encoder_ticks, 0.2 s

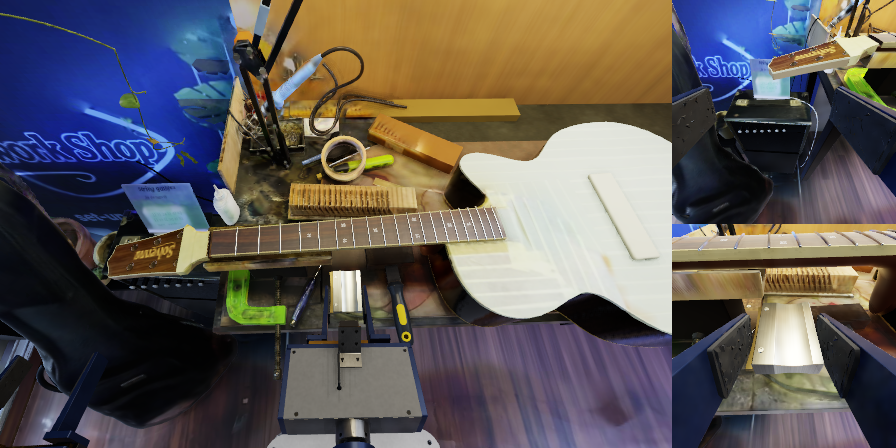R joints -85 116 37 -78 -66 66 61, 470 30 75, 90 -2 -44, -2 -100 1, 48. L joints -43 -90 108 -145 32 34 -20, 385 396 110, 92 1 -38, 1 -100 0, 86. Camera 365 56 535, 45 -3 -89, -3 -100 2
1075,3368,2467,1156,1302,2801,2742,48,1555,1027,3282,399,2416,2433,1821,86

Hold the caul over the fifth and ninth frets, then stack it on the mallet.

1082,3258,2467,914,1539,2769,2491,4,1555,1027,3282,399,2416,2433,1821,86
